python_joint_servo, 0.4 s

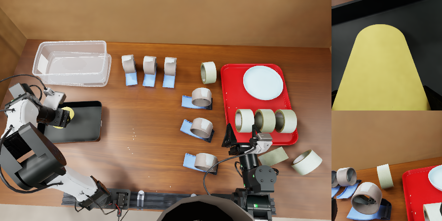R joints -1 0 1 -1 -5 12, 244 -234 211, 100 9 -2, 8 -97 -22, 93. L joints 41 103 69 -45 8 47, 294 466 86, 24 2 -97, -12 -99 -5, 75. Camera 0 13 908, 39 2 -92, 5 -100 0
right.servo_j([-0.017, 0.000, 0.013, -0.019, -0.093, 0.218])
right.gripper.move(0.093)
left.servo_j([0.718, 1.804, 1.212, -0.786, 0.133, 0.827])
left.gripper.move(0.075)

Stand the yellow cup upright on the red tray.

left.servo_j([0.573, 2.036, 1.569, -1.171, -0.234, 0.917])
left.gripper.move(0.034)
